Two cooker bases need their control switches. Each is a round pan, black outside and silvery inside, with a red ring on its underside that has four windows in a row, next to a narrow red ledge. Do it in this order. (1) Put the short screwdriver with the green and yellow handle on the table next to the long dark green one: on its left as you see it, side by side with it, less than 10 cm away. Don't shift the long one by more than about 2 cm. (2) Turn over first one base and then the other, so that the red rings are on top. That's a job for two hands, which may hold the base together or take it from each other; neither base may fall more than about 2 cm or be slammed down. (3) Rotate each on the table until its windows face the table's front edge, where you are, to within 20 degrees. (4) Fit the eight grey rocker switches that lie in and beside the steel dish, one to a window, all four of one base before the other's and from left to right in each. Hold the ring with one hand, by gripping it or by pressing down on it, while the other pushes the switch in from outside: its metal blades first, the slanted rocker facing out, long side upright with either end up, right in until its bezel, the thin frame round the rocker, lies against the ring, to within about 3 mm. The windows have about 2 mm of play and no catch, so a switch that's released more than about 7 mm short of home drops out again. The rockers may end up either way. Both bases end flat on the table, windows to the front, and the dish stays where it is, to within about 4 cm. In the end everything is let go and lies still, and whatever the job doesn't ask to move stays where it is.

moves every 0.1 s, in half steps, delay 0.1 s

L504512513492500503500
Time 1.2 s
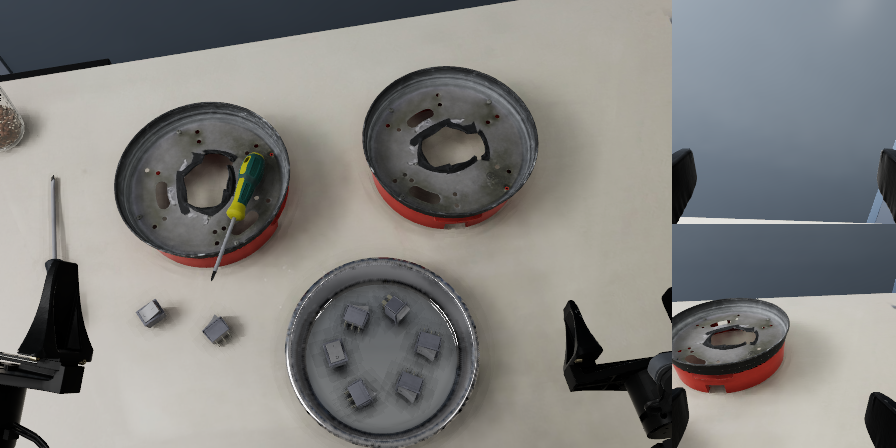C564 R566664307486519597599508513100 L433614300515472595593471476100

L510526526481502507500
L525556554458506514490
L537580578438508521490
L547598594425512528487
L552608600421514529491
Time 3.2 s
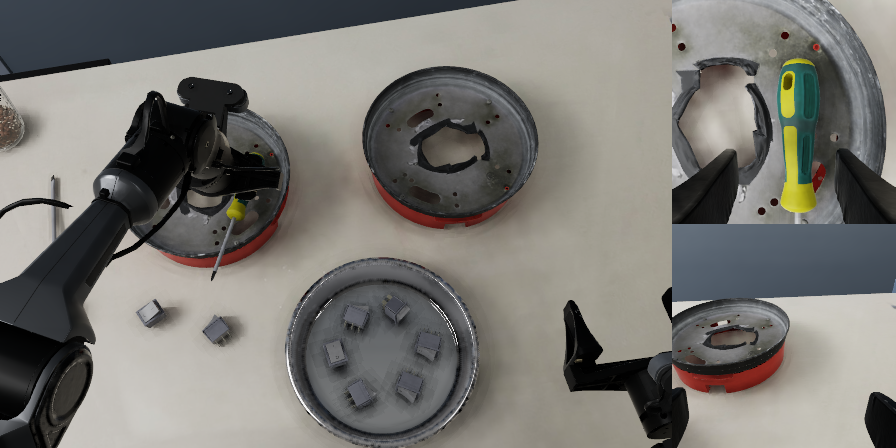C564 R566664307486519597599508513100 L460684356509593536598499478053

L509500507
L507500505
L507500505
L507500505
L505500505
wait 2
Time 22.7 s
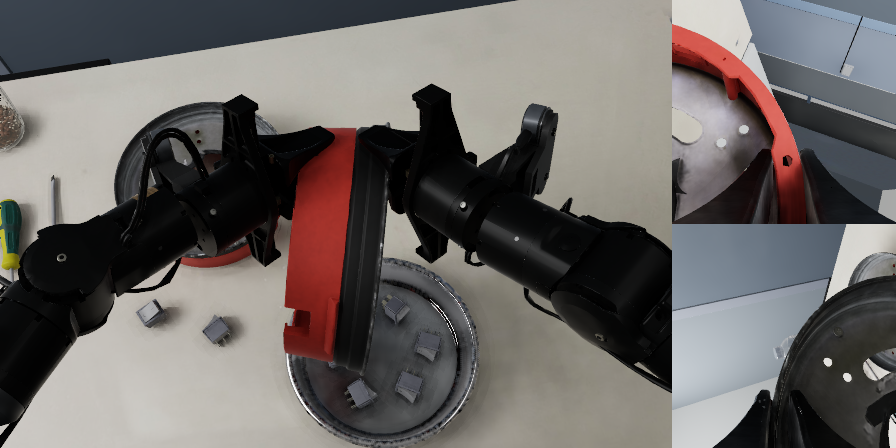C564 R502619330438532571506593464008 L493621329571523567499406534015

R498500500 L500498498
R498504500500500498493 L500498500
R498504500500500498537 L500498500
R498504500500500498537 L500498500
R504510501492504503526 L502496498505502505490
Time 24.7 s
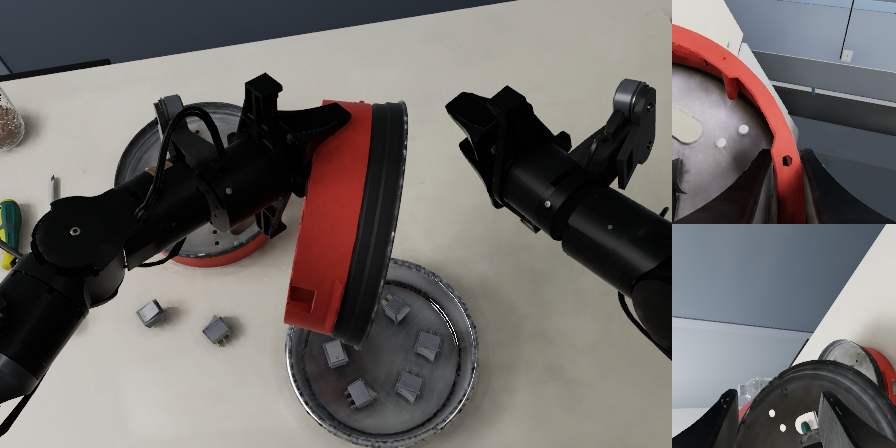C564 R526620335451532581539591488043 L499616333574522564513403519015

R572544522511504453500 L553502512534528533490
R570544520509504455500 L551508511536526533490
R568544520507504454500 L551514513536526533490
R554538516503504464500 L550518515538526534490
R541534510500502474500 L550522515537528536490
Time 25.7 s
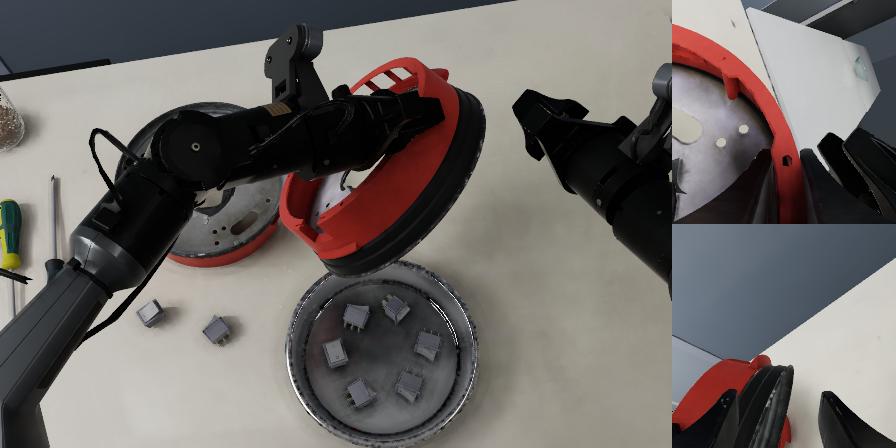C564 R541625341465536586571571499043 L520627340583535543550419468015

R502522498491504505500 L550558517537530536490
R502518498493502503500 L550564519537532536490
R500514498 L550568519539532536490
R500506500 L548574519540534534490
L548578519540534534490
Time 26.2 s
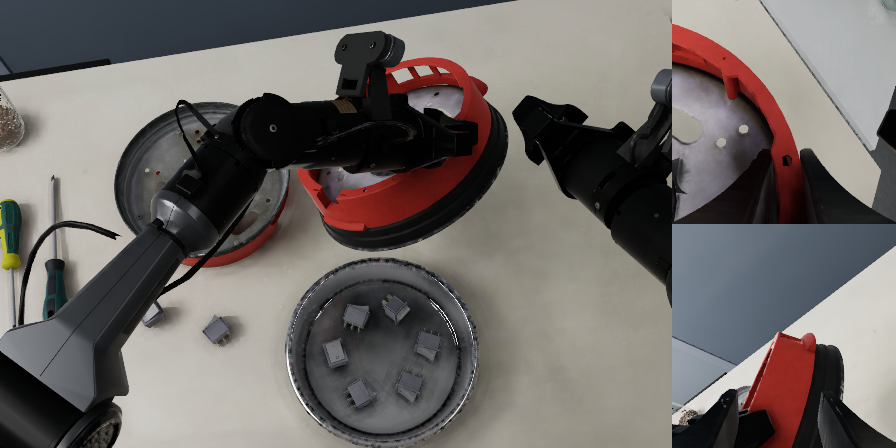C564 R542628340465538585570571496043 L531643343582547532556439444015

L550584519540536532490
L550588519540536532490
L549594521540538532490
L549598523542538530490
L547602523542538528490
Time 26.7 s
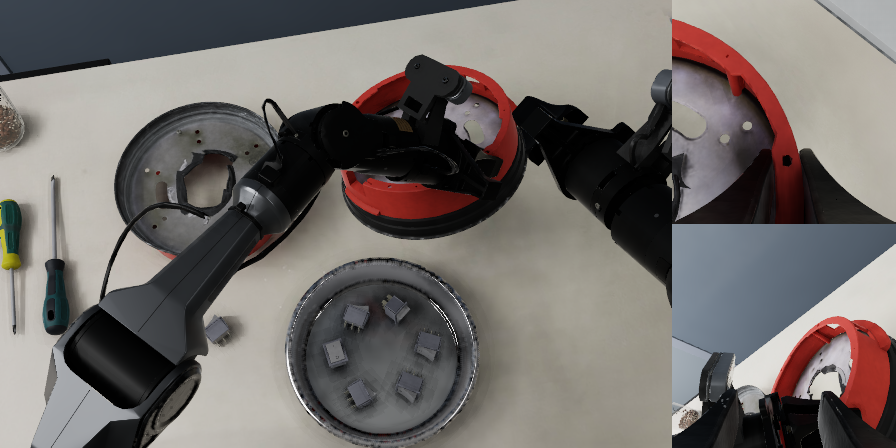C564 R542628340465538585569572496043 L541666346578559521550462422014

L545604523543536526490
L538594520537530522490
L530584516532526517490
L518552515525518510490
L510522514521512505490
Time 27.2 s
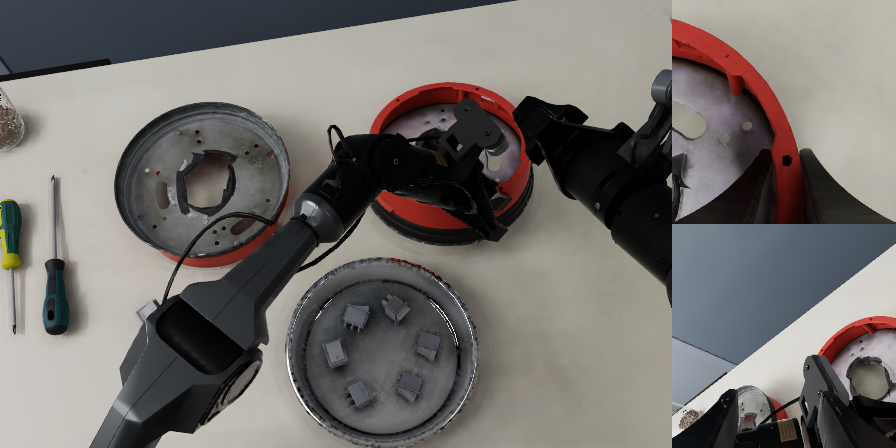C564 R542628340465538585569572496043 L547690348573567515538479410014

L506498511518506501490
L505490511514504500490
L505490511514504500490
L505488509512502498490
L505488509512502500490
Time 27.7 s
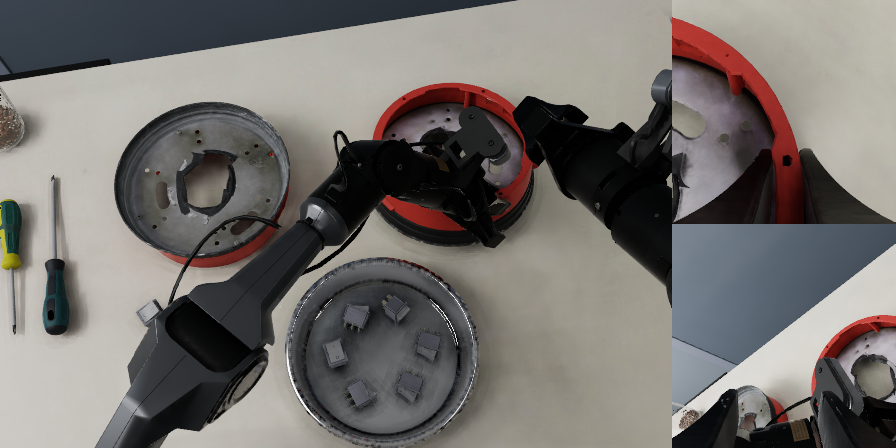C564 R542628340465538585569572496043 L547691348573567515537481409014

L505488509512504500490
L505486507510502499490
L503488507510502499490
L503488507508502499490
L501490506
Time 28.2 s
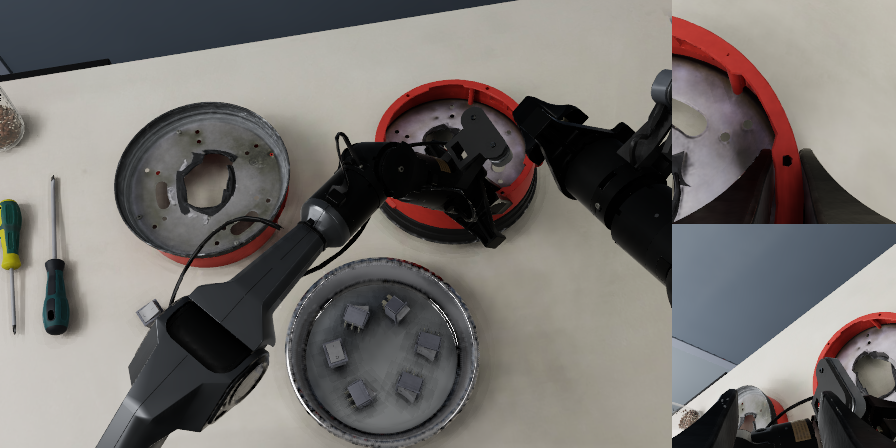C564 R542628340465538585570572496043 L548691349573566517536484408014

L500492502
L500492502
L500494502
L500494502
L500494502
L500494502
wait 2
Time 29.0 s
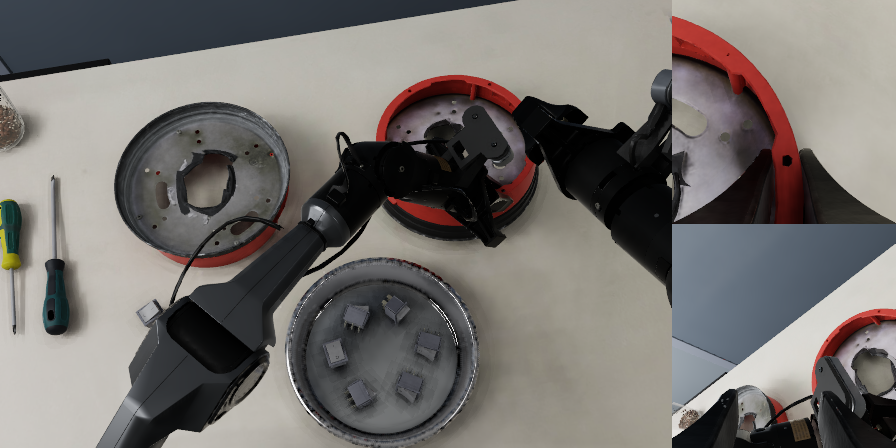C564 R542628340465539585570572496043 L548690349573566518535486408014

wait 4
L500508498
L502514498501500504490
L504526499503500508490
L506536499503500510490
L507538497501500508490
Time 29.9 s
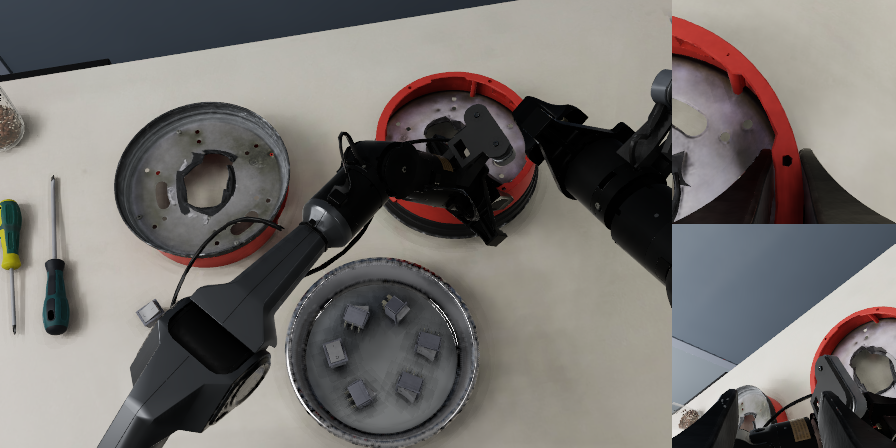C564 R542628340465539585570572496043 L548690350572567520536489407014

L503540494499500506490
L501538494497500506490
L499536496
L498532498495500503490
L496530497
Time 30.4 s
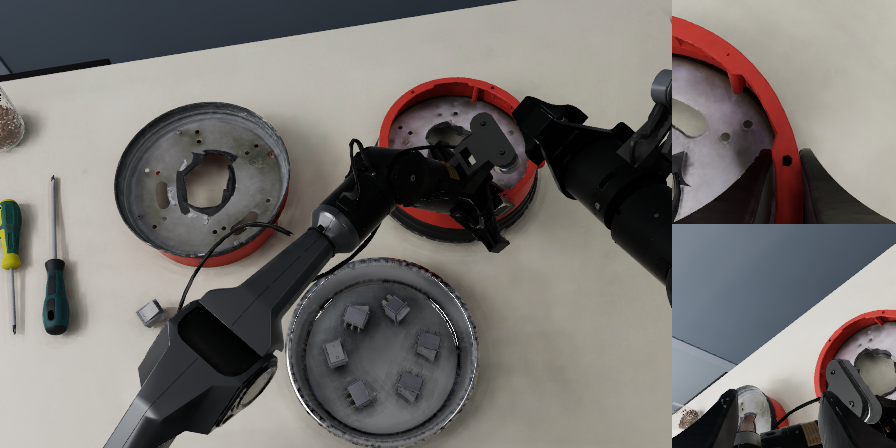C564 R542628340465539585570572496043 L549693349570569519536489407014

L498526500
L498524498
L498522498497500504525
L498520498497500504525
L498522498496500501518
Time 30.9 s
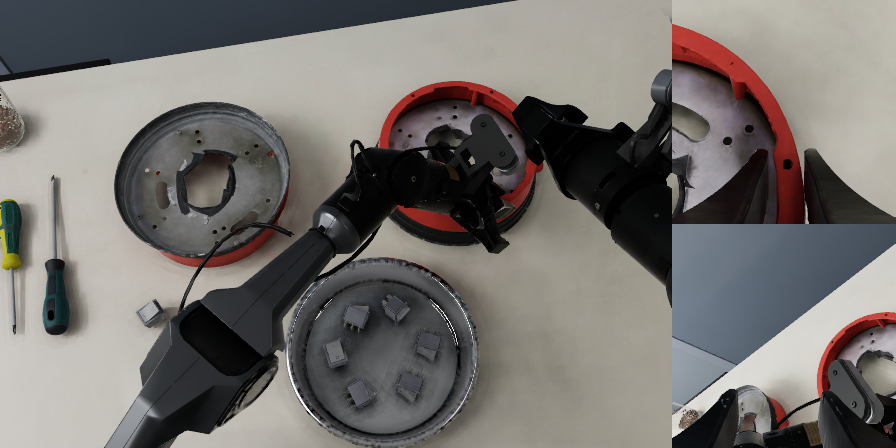C564 R542628340465539585570572496043 L550691350571567521535492407035

L493540491489498505500
L492552487487498506500
L494548487487498506500
L493540491489498505500
L491508495493498503500
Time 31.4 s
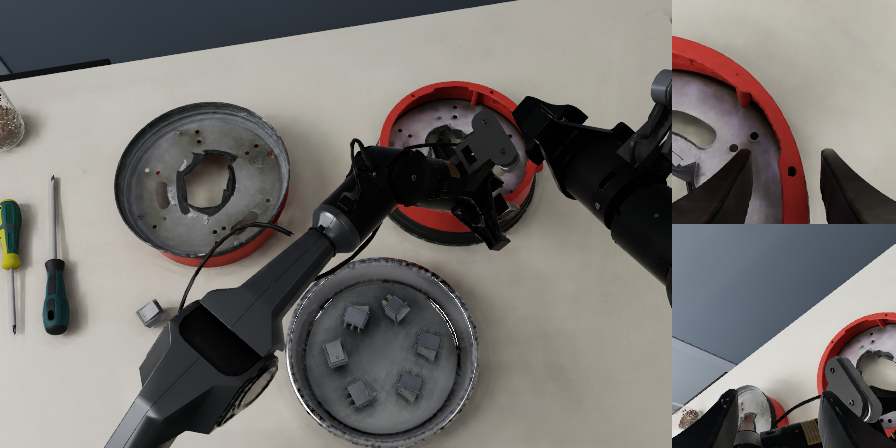C564 R542628340465539585570572496043 L549694350570569520536491407037

L488478496
L488456496
L488440496
L490448501
L491462505
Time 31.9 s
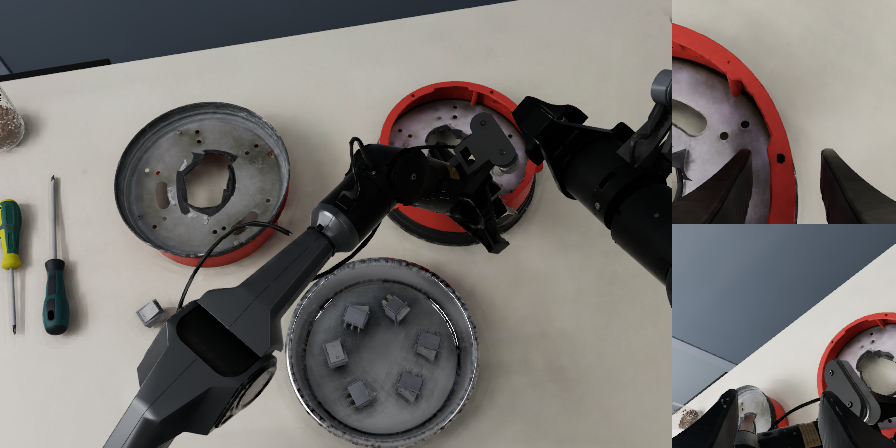C564 R542628340465539585570572496043 L548691348569570518536488407037

L493474507
L493480507
L495482505
L497486504
L500492502
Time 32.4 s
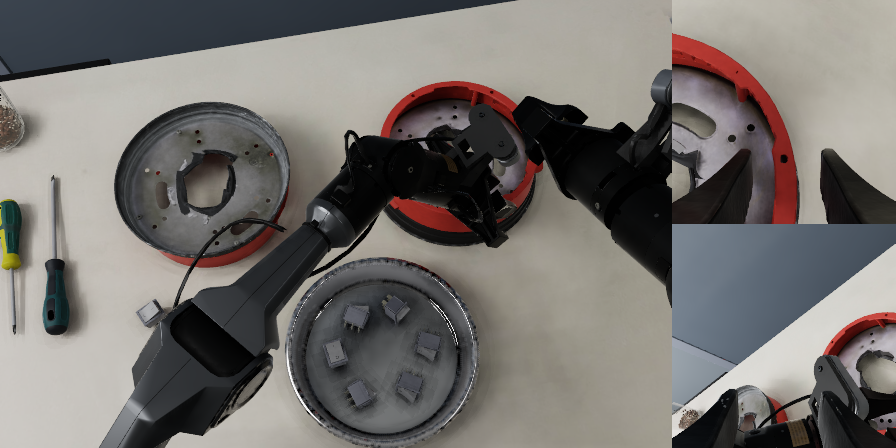C564 R542628340465539585570572496043 L547688349569570519536489407037

hold
hold
L500504500
L500504500
L500504500
L500504500
L500504500
L500504500
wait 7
L490494499498498502500
L480484499496496501500
L440468495491488507500
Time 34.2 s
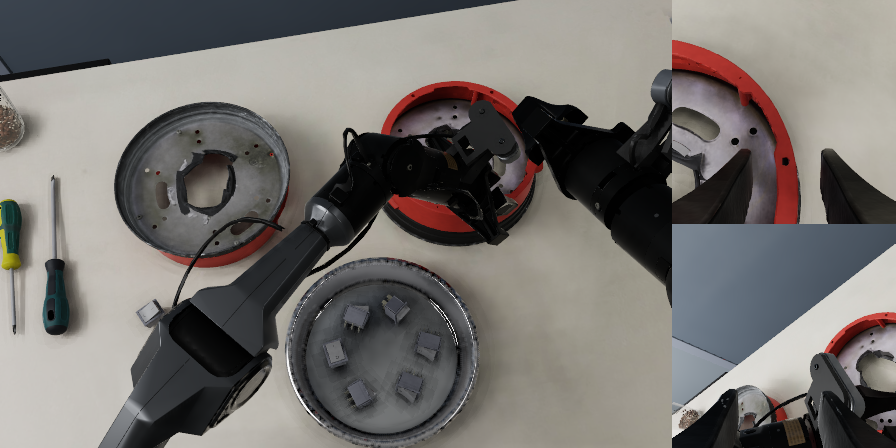C564 R542628340465539585570572496043 L546687349569570519537489408037

L406448493490480511500
L376436492490472513500
L361430496492468511500
L353432497497466510500
L351436497499464508500
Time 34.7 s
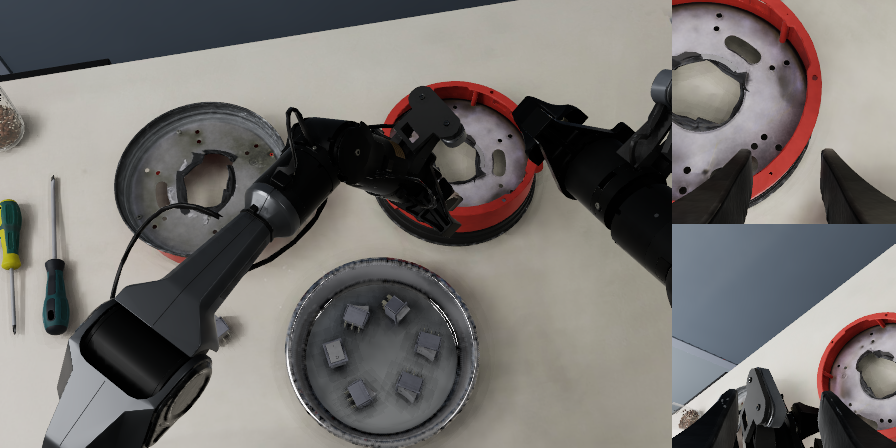C564 R542628340465539585570572496043 L522676347558578523553485417037

R484508500497494495500 L351438495503464507500
R466516499495488491500 L351438495505464505500
R428532498493474479500 L351438495508462503500
R397544497492462469500 L351438495510460501500
R377554496492456460500 L352438493512460500500
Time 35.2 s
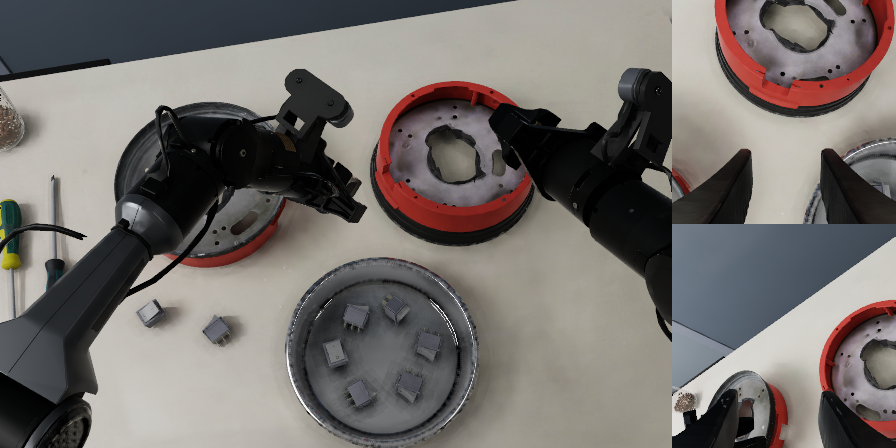C564 R532633340459545579575566502043 L490664345546580538574489433037

R369560497494454457500 L352438493514460500500
R365562497496454455500 L350438492516458498500
R365562497499454453500 L350438492518456499500
R365560497502456456500 L350438492520456499500
R365558497506456456500 L350438492522456499500
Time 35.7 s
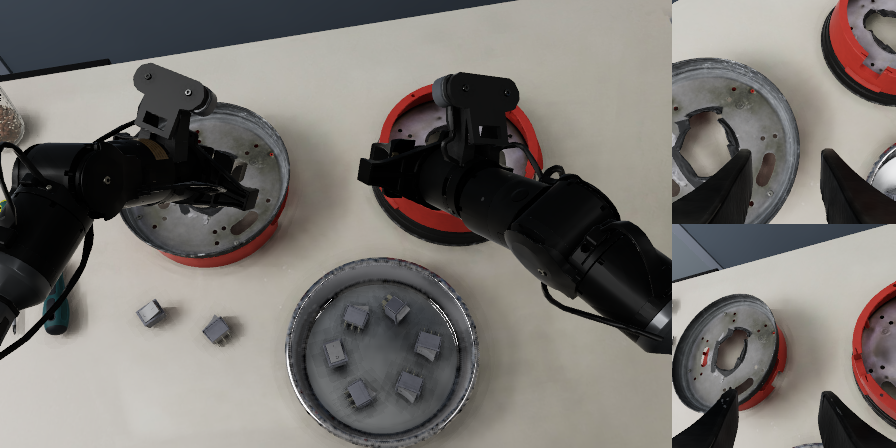C564 R503647340451562562587542526043 L458651343532575557590494458037

R365556497510460459500 L350438490522454499500
R367556499512462461500 L350438490524454499500
R367556499515464464500 L354438491524456499500
R369556499519464466500 L358440490524456501500
R367554499521468469500 L392452493518466503500
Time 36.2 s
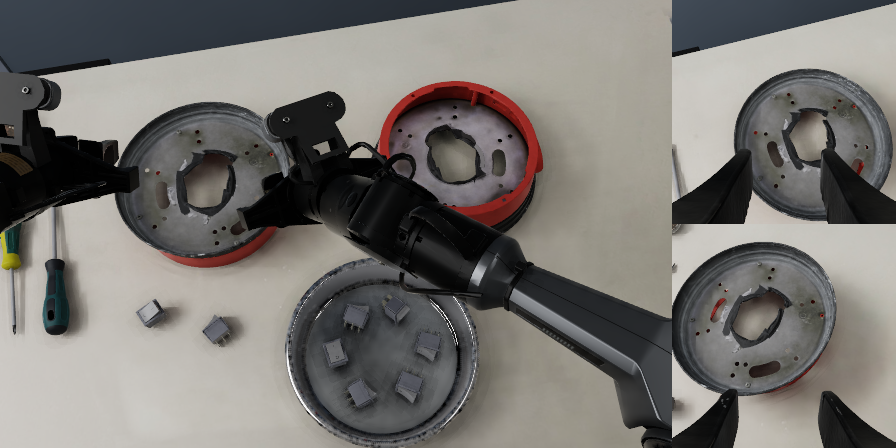C564 R473661340453571552583516553043 L427638342510566575599497489037

R367552499522470471500 L422466493514474502500
R367550499526472473500 L458480496510486501500
R368550501527474478500 L482486499508494501500
R368548501531476482500 L494492499
R368546501532478486500 L498494500
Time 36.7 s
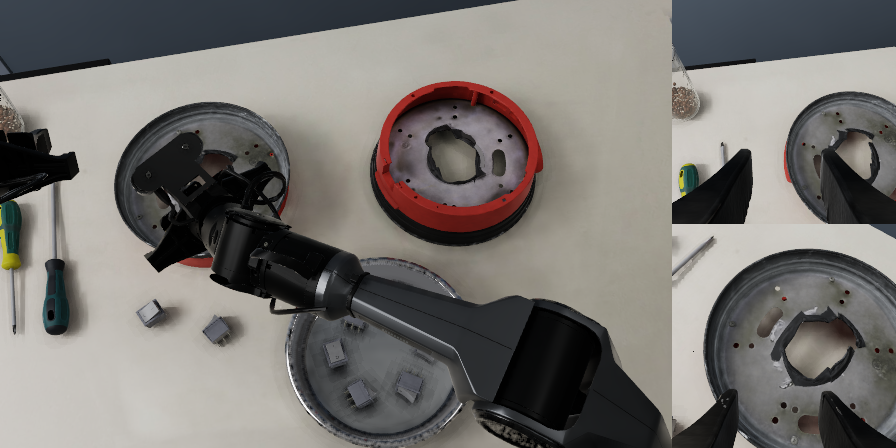C564 R444675341454570554571493570043 L417635341502562578600498500037

R381546501530482490500 L498496500
R395544499529486494500 L498494500
R434532499521492497500 L498496500
R462520501514496498500
R484502500508498499500
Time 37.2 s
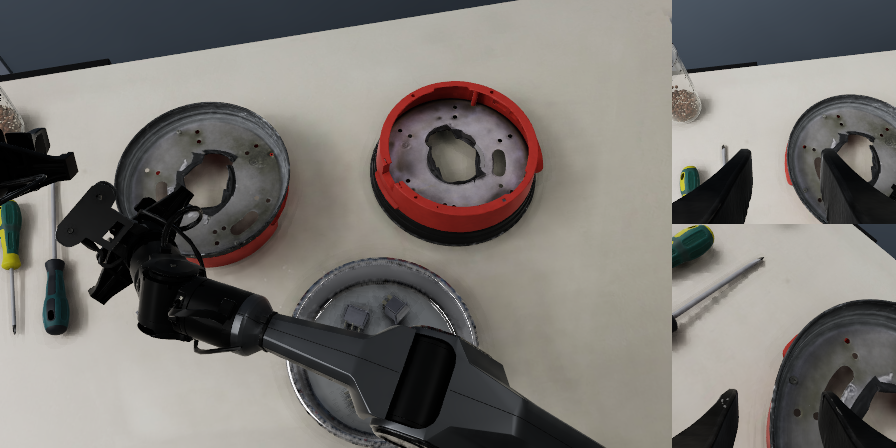C564 R424687340450564559562479575043 L417634341501561579600498500037

R495488503
R500482502
R500482500
R500484500
R500486500
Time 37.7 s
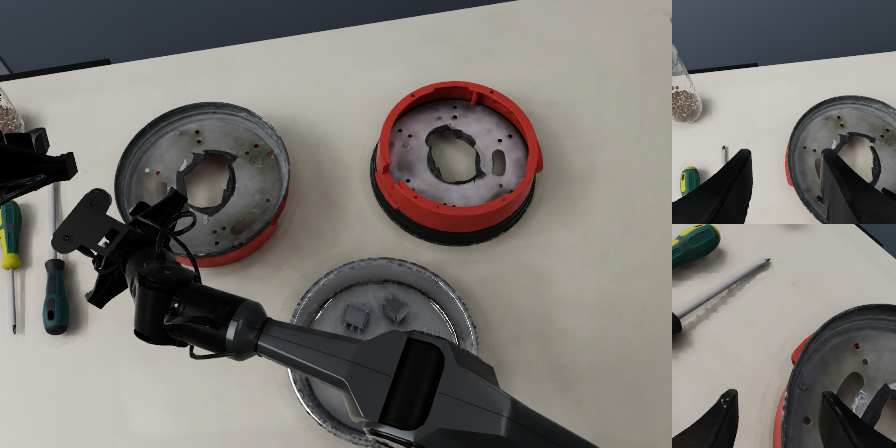C564 R423688340450563560562477575043 L417634341501561580600498500037

R500486500
R500488500
R500492500
R500494500
R500494500
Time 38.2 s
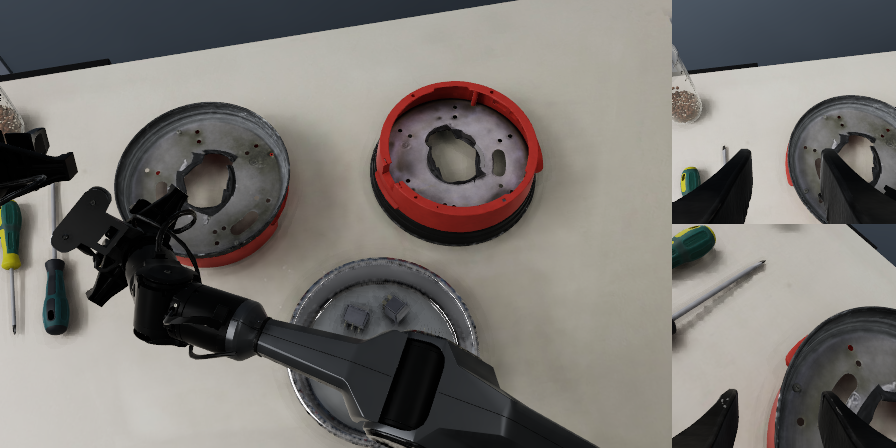C564 R424687341451563561562476575043 L417634341501561580600498500037

R500494500
R500494500
R500496500
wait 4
R501508504
R505514509
R505528511
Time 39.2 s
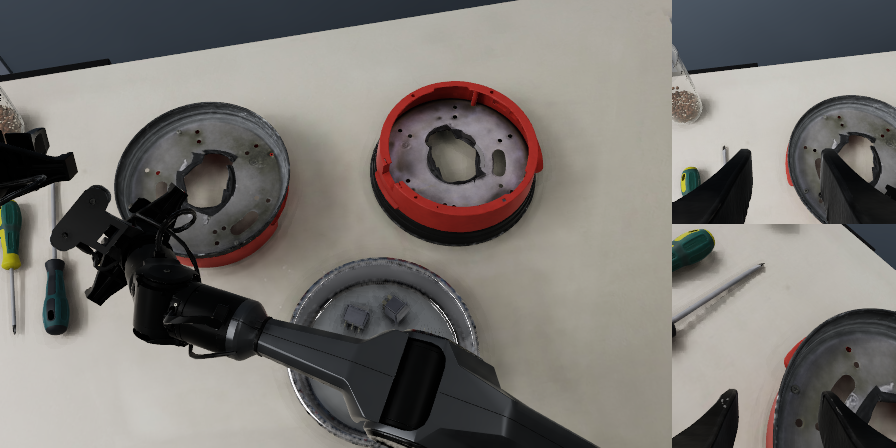C564 R424686341451562561562477575043 L417634341501561580600498500037

R505542511500500500500
R506548515
R508554517
R508552515502500500500
R508550513
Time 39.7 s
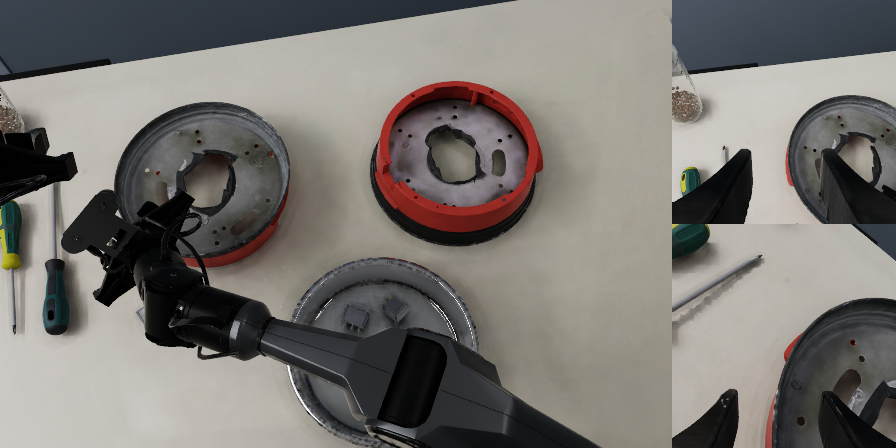C564 R425692343450561562563477574043 L417634341501561580600498500037

R505540509
R503528507
R503524505
R503522505
R503522505
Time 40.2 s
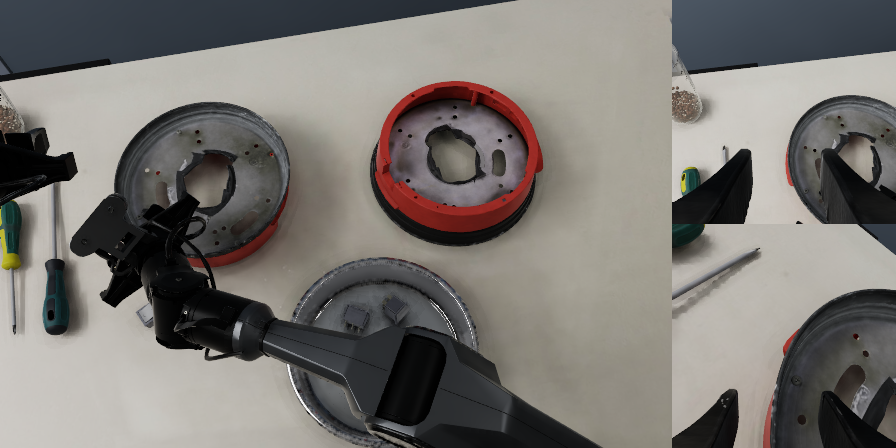C564 R425694343450560562563477574043 L417634341501561580600498500037

R503522505
R504520503
R502514502
R502508500498500498460
R500502500500500500460
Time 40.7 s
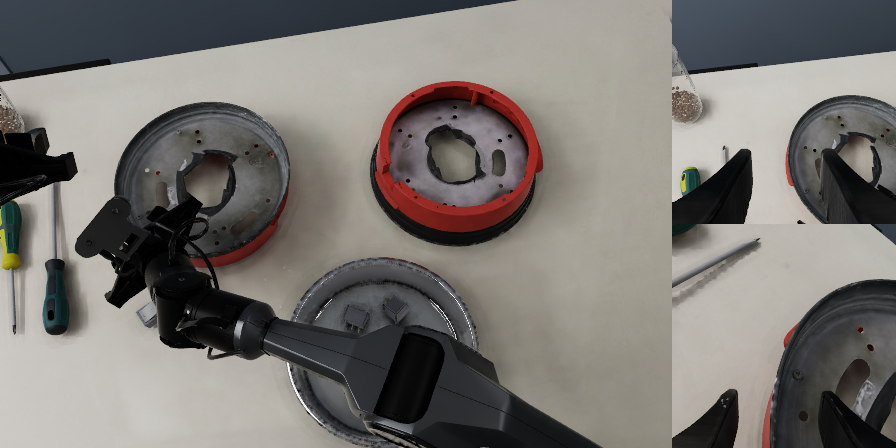C564 R426697344451561562563476574028 L417634341501561580600498500037

R500498500500500500472
R498498498500500500491
R498498498500500500494
R498498498500500500494
R498498498500500500494
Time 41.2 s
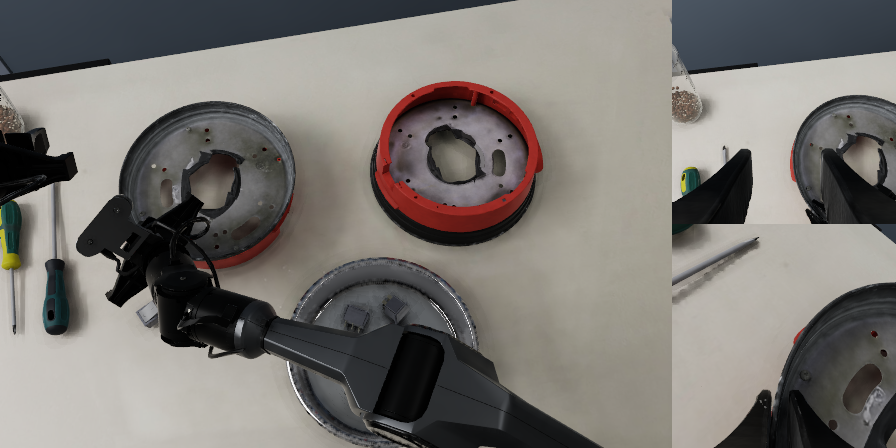C564 R426697344450561562563477574007 L417634341501561580600498500037

R498486498
R498474500502498500494
R504452499502500502494
R508428497499500504494
R523406495497504510494 L504498501499500496500
R533384495494506513494 L508498501499500492500
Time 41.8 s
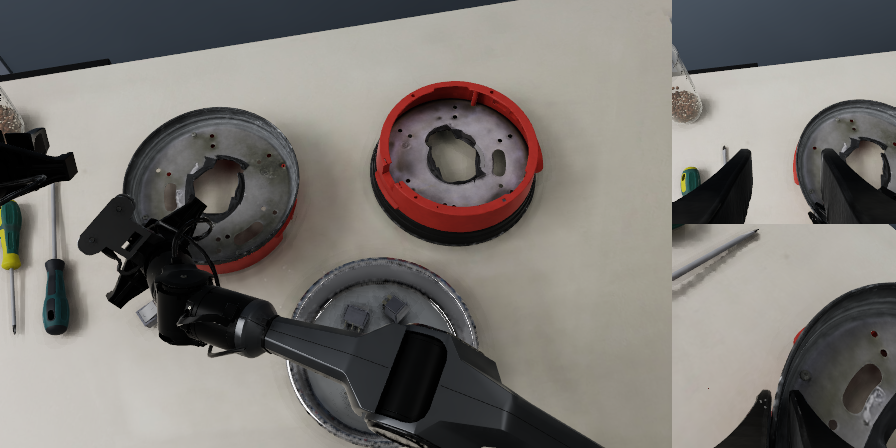C564 R428696342452565559565481573007 L417634341501561580600498500037

R533376499495506518494 L510498503499500490500
R538370503495508523494 L520496505499498482500
R544370504494508527494 L527494506497498475500
R548374501492510529494 L531494507496496469500
R546374501491510531494 L535496507493496465505
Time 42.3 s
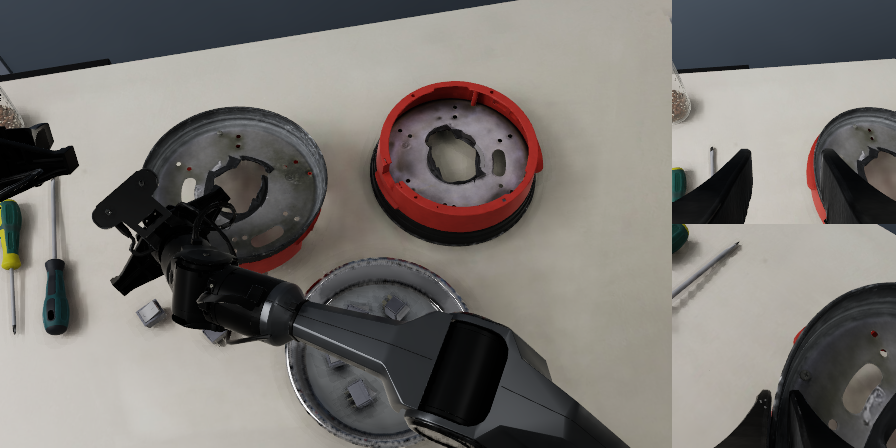C564 R438681340451567556573496568007 L420632341506559580599488501037

R545374496491510533494 L539500510492496460505
R539382498493510533494 L537502509491496462500
R541382496493510535494 L539502510492498460500
R545382496493512537494 L541500510490498458500
R536392499495510534494 L535500507491498464500
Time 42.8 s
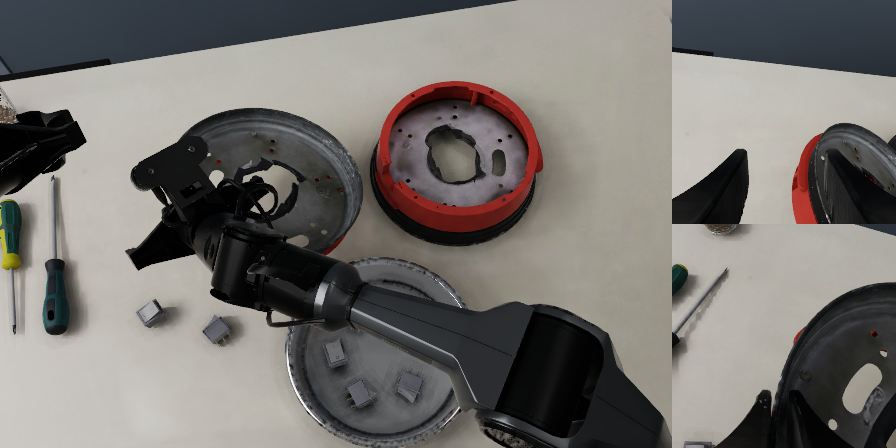C564 R448667338447565555580517557007 L426631343518559579593465505042

R538390499495510536494 L539498508491498462500
R542386500494512540494 L543498508490498458500
R532400501497508534494 L535500509491500464500
R534396501497512538494 L539498510489500462506
R538392499494514542494 L545498509486500458506
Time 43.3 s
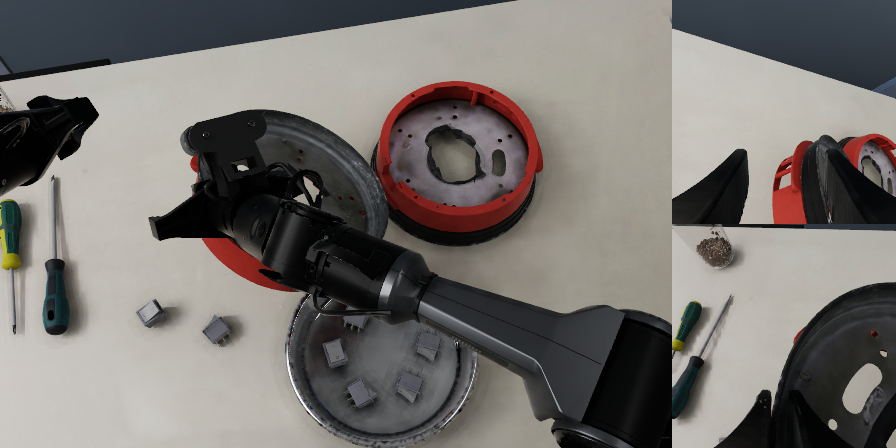C564 R457656338443561555582537545007 L432630344529556577583445509044

R546386501491518547494 L551496509485502451505
R548384503491518549494 L553494510483502447500
R546386507491518551494 L553492510483504447500
R543390508491518551494 L555492510483504447500
R541394510491520551494 L555492510483504449500
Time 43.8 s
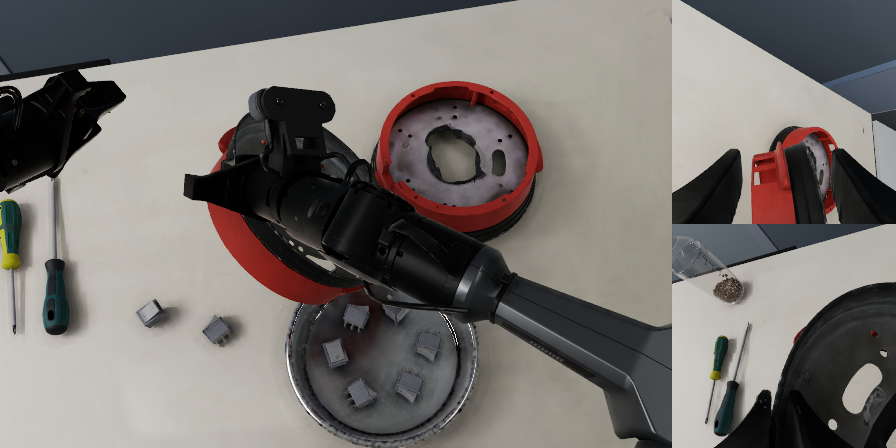C564 R468644338438554557575561524007 L441628346546551573561422516049

R541398510491520551494 L553490510481504449500
R539402512490522553494 L553490508481506449500
R536404515490522553494 L553488508481508449500
R534406517490522553494 L556488506481510449500
R534408519490522553494 L556488506479510448500
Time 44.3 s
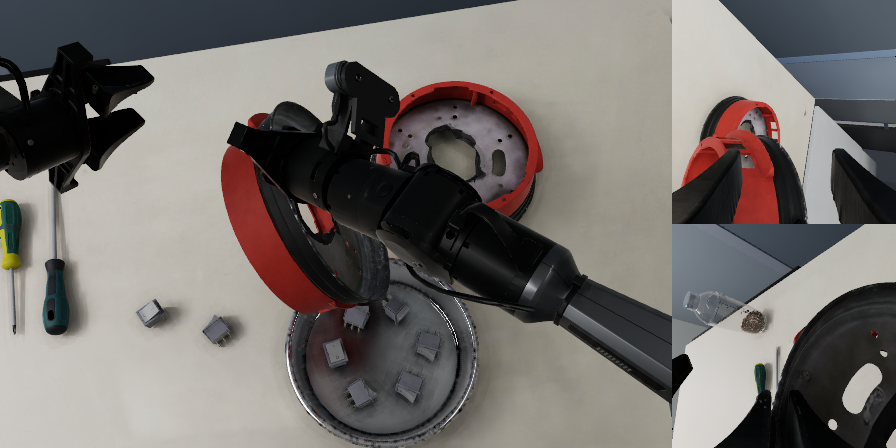C564 R476636340436546561559581501007 L450627348562541567533409525049

R533412521490522555494 L556486504479510448500
R533414523488524555494 L556486504479512448500
R529420522490522553494 L554488502482512459500
R525424522493520548494 L555490500486510468500
R519428519496518542494 L551492497489510476500
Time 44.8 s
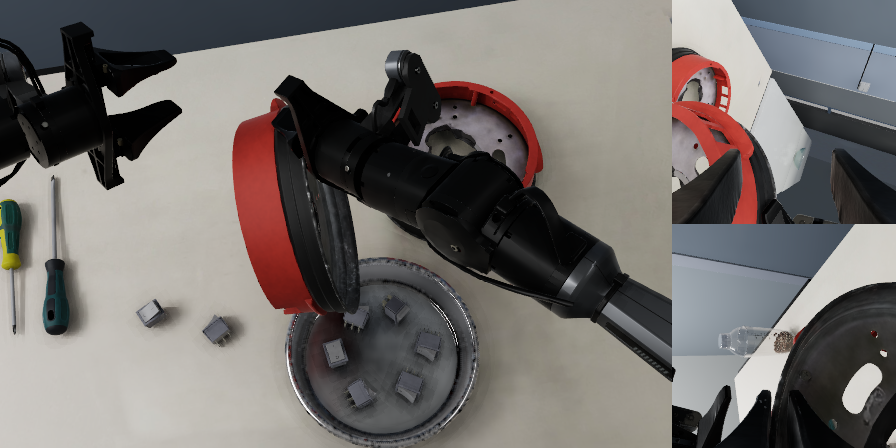C564 R483632344436540565537591480007 L458625350573529562507407535049

R514430514501514535494 L541494496492508483500
R516432514501512533494 L533498497495506489500
R518434515501512535494 L529500498495506491500
R518434517499514536494 L529502498495506491500
R516434516501514535494 L527504498495504493500
